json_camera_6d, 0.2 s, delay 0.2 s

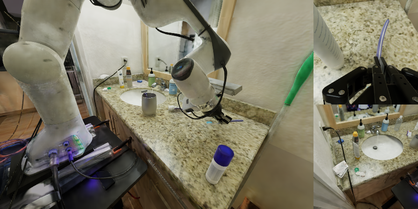R 292 74 495, 65 51 56, 40 40 -82, 7. Camera 327, 2 -90 -44
{"arm": {"position": [0.292, 0.074, 0.495], "rotation": [0.644, -0.762, -0.062, 0.399, 0.405, -0.823], "gripper": 0.007}}

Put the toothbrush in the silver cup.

{"arm": {"position": [0.280, 0.069, 0.490], "rotation": [0.662, -0.748, -0.057, 0.394, 0.412, -0.822], "gripper": 0.000}}
